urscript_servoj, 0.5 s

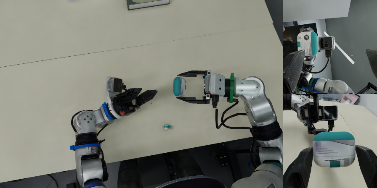R joints -22 -45 -2 -13 28 17 66, 290 -91 170, 31 92 -26, 94 -26 20, 54. L joints -42 19 -5 38 -82 75 -59, 294 5 183, 14 -84 52, -11 51 86, 81. Camera 132 39 763, 26 -3 -96, -21 -98 -2
servoj([-0.3835, -0.7803, -0.0430, -0.2217, 0.4934, 0.3014, 1.1531]) # right
rq_move(87) # right
servoj([-0.7323, 0.3289, -0.0812, 0.6667, -1.4397, 1.3151, -1.0310]) # left
rq_move(2) # left

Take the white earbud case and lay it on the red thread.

servoj([-0.4678, -0.9855, 0.1116, -0.2591, 0.3781, 0.5320, 1.2074]) # right
rq_move(216) # right
servoj([-0.7421, 0.4570, -0.1263, 0.7074, -1.3792, 1.3697, -1.2239]) # left
rq_move(0) # left
